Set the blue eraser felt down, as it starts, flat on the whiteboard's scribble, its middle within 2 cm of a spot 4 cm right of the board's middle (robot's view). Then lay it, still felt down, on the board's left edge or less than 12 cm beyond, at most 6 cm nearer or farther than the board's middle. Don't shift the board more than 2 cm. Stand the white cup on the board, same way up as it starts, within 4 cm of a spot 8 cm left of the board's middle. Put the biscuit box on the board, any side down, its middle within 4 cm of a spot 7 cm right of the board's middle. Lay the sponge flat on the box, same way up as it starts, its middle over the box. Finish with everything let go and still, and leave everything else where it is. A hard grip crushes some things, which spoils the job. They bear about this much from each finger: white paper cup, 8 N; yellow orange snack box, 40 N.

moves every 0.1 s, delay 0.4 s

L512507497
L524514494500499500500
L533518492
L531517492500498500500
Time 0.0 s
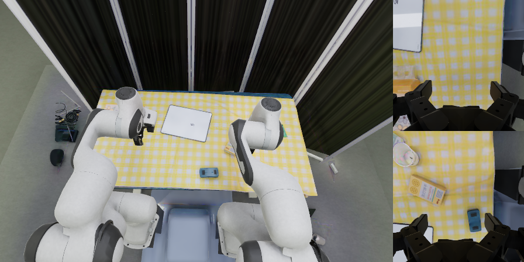C562 R564734354498600501490501401085e554649236 L439734363498600500491499400085e430649245

L528515492
L529517493
L530518493501499499500
L530518493
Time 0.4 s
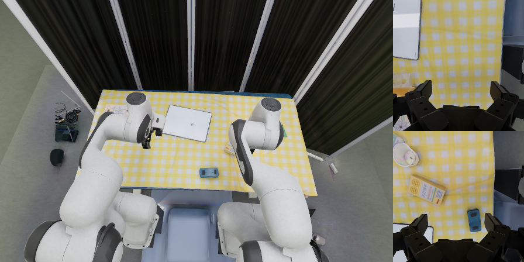C562 R564734354498600501490501401085e554649236 L449739361498600499492499400085e430649245

L529517493500498499500
L530517493
L530518494
L530518493500498500500
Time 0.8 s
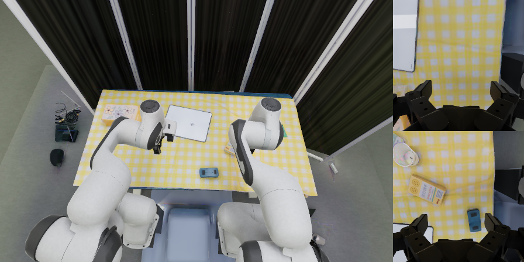C562 R564734354498600501490501401085e554649236 L460746357498600500493500400085e430649247

L529518493
L529518493
L529518493500498499500
L529518493
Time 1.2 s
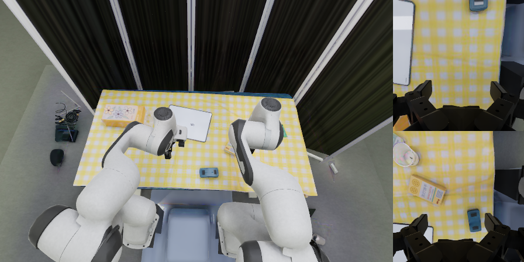C562 R564734354498600501490501401085e554649236 L472753354499600500495500400085e431647250

L529518493
L529519493500499500500
L530519493
L529519493500498500500
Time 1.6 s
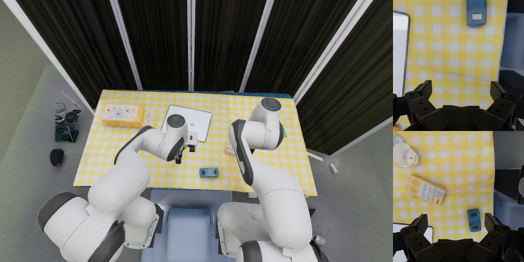C562 R564734354498600501490501401085e554649236 L484760350499600500498500400085e433645256

L529519493
L528519494
L528520494500498500500
L527520494
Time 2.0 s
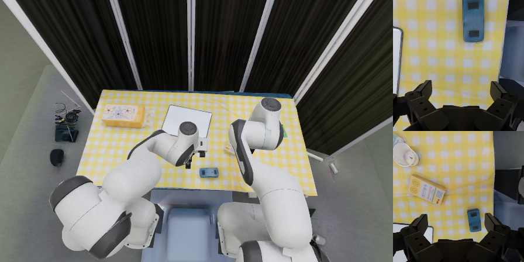C562 R564734354498600501490501401085e554649236 L496768347499600500499500400085e437643265

L527521494
L526521495500499500500
L516513498
L513512498
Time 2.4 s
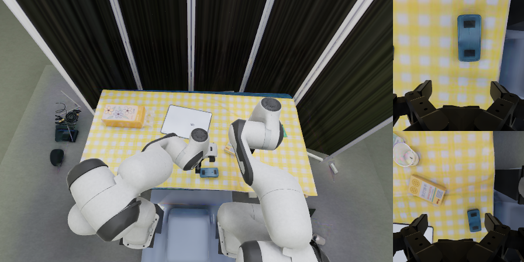C562 R564734354498600501490501401085e554649236 L507776343499600500501500400085e443643275

L512511498501499500500
L517515495
L510510498
L505508501
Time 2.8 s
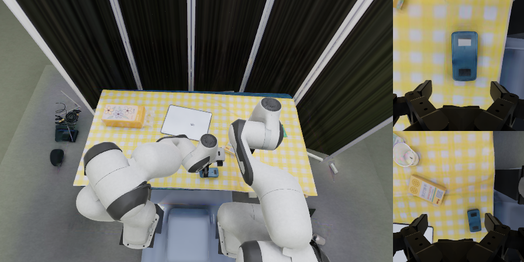C562 R564734354498600501490501401085e554649236 L516783341499600500502500400085e448644287

L504508500500499500500
L506511498
L505509499
L504506500
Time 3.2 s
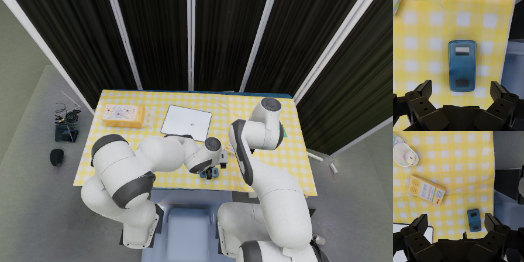C562 R564734354498600501490501401085e554649236 L520787340500600500503500400085e450645294

L504506499
L505507499
L504507499
L503504500
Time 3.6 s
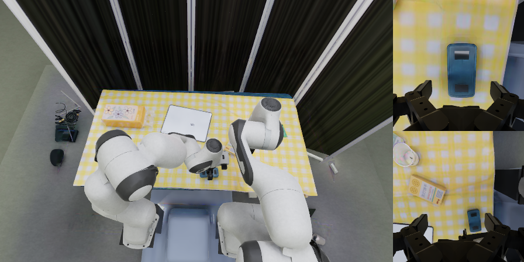C562 R564734354498600501490501401085e554649236 L522790340500600500504500400085e451646298

L501502500
hold
hold
hold
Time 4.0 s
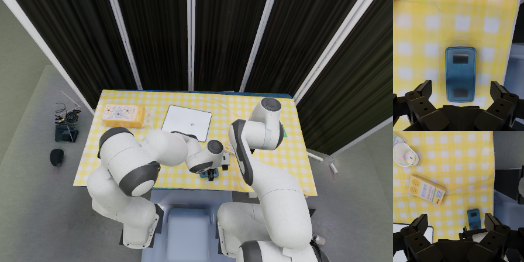C562 R564734354498600501490501401085e554649236 L523792339500600500504500400085e452647301

L501513500500499500487
L501524501500499500487
L501528501499500500490
L501522502
L501512502
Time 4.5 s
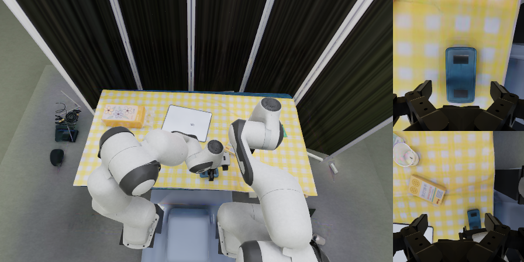C562 R564734354498600501490501401085e554649236 L523793339499600500504500400083e453648303

L501509500
L501505500500499499460
L500503501501499499460
L500501500501500500460
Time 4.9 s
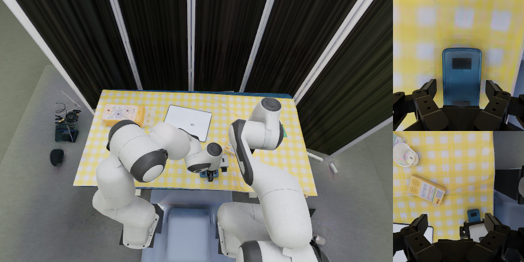C562 R564734354498600501490501401085e554649236 L523803339499600499504499400072e456652312

L500500499500500500460
L500500500499500500460
L500500501500500500460
L500493500500500500460
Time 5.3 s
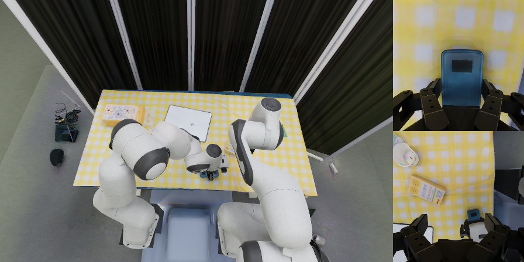C562 R564734354498600501490501401085e554649236 L523805339500600500505500400055e458653313

L501486500
L499477500
L498473500
L498483498
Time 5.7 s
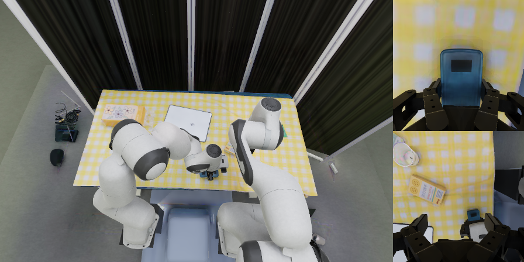C562 R564734354498600501490501401085e554649236 L523805339500600500505500400052e457653312

L499494499
L499502499
hold
hold
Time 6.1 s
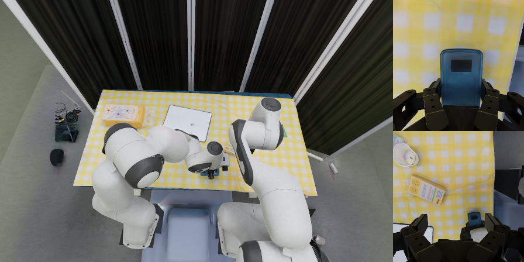C562 R564734354498600501490501401085e554649236 L524796340500600500505500400052e454649307

hold
hold
L495500514500498500490
L491500527500495500490
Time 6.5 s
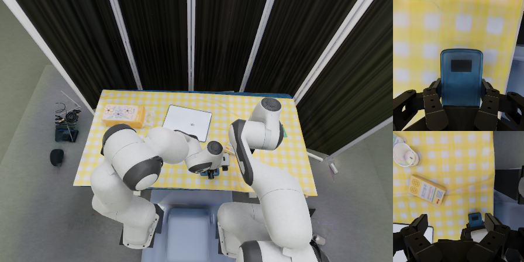C562 R564734354498600501490501401085e554649236 L523796339500600500505500400052e453649306

L489501536500493500490
L491502533499494501490
L492501530499494501490
L491500531500494501490
L490501532500494500490
L490502531500494500490
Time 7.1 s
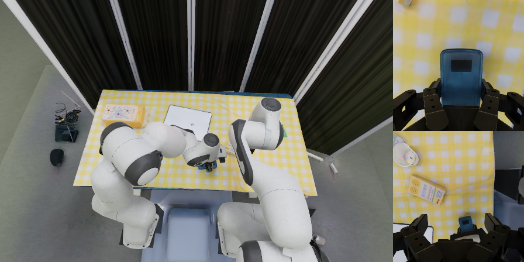C562 R564734354498600501490501401085e554649236 L520796350500600500513500401052e452650309

L490501532500494500490
L490501532500494500490
L491501532499494501490
L491501532499494501490
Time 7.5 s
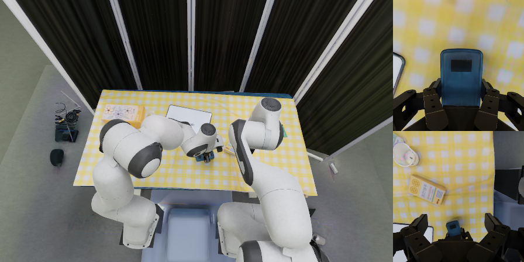C562 R564734354498600501490501401085e554649236 L516796364500600500522500402052e451652314

L492501532499494500490
L491501531500494500490
L490502531500494500490
L491501532500494500490
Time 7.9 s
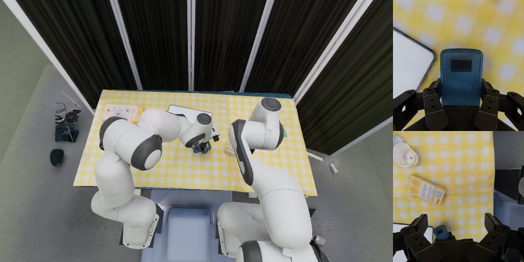C562 R564734354498600501490501401085e554649236 L512796377500600500531500405052e450654319

L491501532499494500490
L491501532499493501490
L491501532499494500490
L492501531500494500490
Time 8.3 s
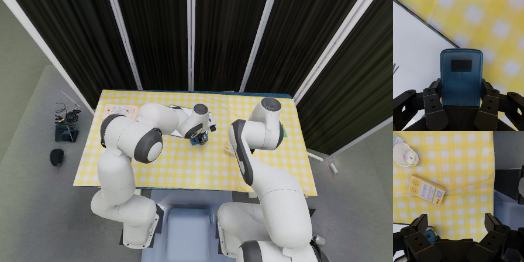C562 R564734354498600501490501401085e554649236 L508796391500600500540500408052e449657325

L491501531499494500490
L491502531499493501490
L496501519499496500490
L497503516500497500490
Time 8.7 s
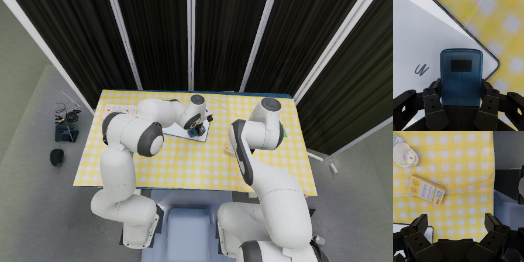C562 R564734354498600501490501401085e554649236 L504796405500600500549500413052e449661330

L496505515500496500490
L494505520500496500490
L497504511
L500505505499499500490
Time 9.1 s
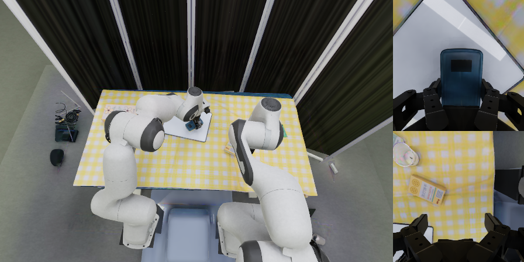C562 R564734354498600501490501401085e554649236 L501796415500600500555500417052e449666335

L500508504499498500490
L499510506500497500490
L499509506
L500505504
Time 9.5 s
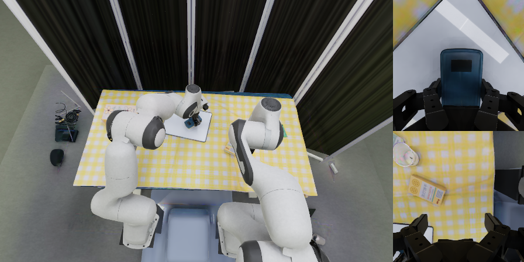C562 R564734354498600501490501401085e554649236 L499798421500600500558500419052e449669338

L500506502
L500508501
L501508500
L501505501500499501518
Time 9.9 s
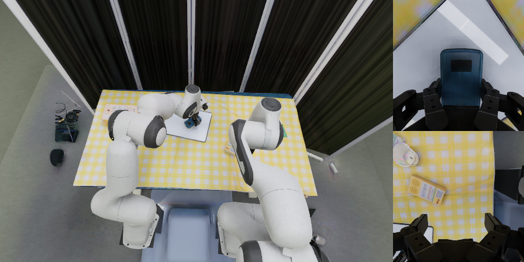C562 R564734354498600501490501401085e554649236 L499801423500600500561500420052e449671340

L500502501500499501518
L500501501500500501518
L500502500500500500512
hold
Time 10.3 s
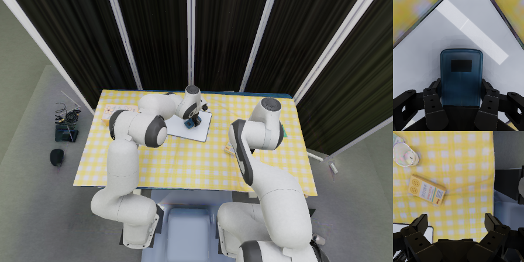C562 R564734354498600501490501401085e554649236 L499803423500600500561500421052e449672341

hold
hold
hold
hold
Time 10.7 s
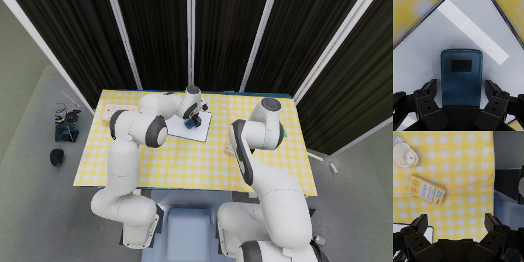C562 R564734354498600501490501401085e554649236 L499803423500600500561500421070e450672341

hold
L500500500500500500460
L500500500500500500460
L500500500500500500460
L500500500500500500460
L500501500500500500460
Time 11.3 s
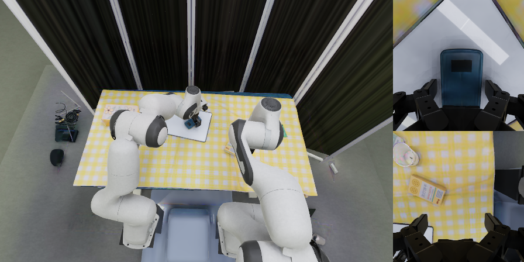C562 R564734354498600501490501401085e554649236 L499804423500600500561500421068e450673341

L500501500500500500460
L498492500500498500460
L496483501500496500490
L484479502499493500490
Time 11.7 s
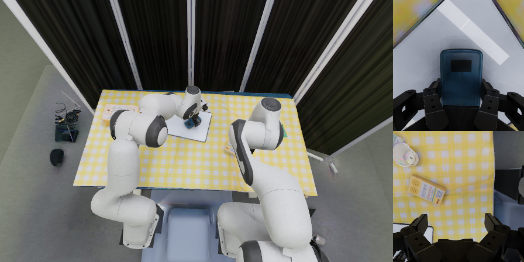C562 R564734354498600501490501401085e554649236 L499803424500600500561500421052e450672341

L474482503499491501490
L466493505500490500490
L468497506500490500490
L470498505500490499490
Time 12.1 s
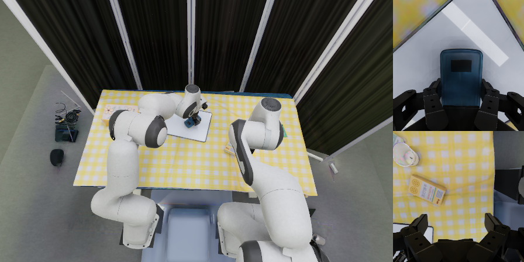C562 R564734354498600501490501401085e554649236 L498800424500600500565500424052e449671340

L470497506500491500490
L469498505500491500490
L469499505500490500490
L470499505500490499490
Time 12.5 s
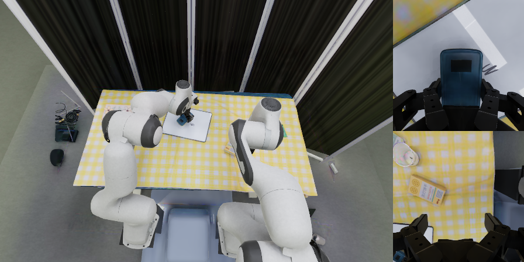C562 R564734354498600501490501401085e554649236 L484797427500600500576500434052e445668338

L469498506500490500490
L469498506500490500490
L470498506500490500490
L470498506500490499490
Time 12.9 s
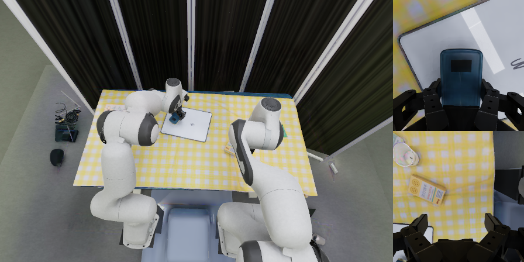C562 R564734354498600501490501401085e554649236 L471797430499600499584500446052e442667338

L469499506500491500490
L483499503500495500490
L487502503500495500490
L488504504500494499490
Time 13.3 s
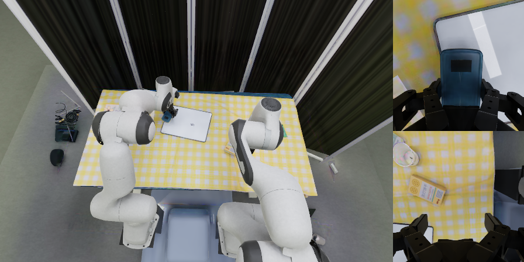C562 R564734354498600501490501401085e554649236 L458797433500600500592500460052e438667339

L481506505500494500490
L489503503500497500490
L499505501500498500490
L501507501500497499490
